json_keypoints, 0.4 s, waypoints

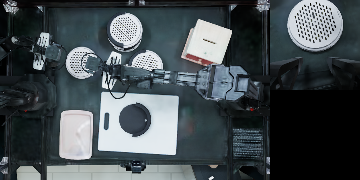R 118 142 42, 16 50 -85, -96 29 -1, 6. L 176 347 42, -8 -39 -92, -98 22 -1, 50. Camera 2 -5 867, 3 1 -100, 0 -100 -1
{"right": {"points": [98.9, 81.6, 143.9, 130.7, 137.8, 41.9, 105.7, 145.4, 41.7]}, "left": {"points": [185.8, 394.0, 152.1, 142.4, 354.5, 41.8, 210.3, 339.3, 42.5]}}

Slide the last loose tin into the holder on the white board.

{"right": {"points": [115.2, 91.5, 140.8, 146.6, 152.8, 41.7, 123.0, 159.9, 41.7]}, "left": {"points": [185.9, 394.0, 152.3, 142.3, 354.4, 42.0, 210.7, 339.2, 42.7]}}
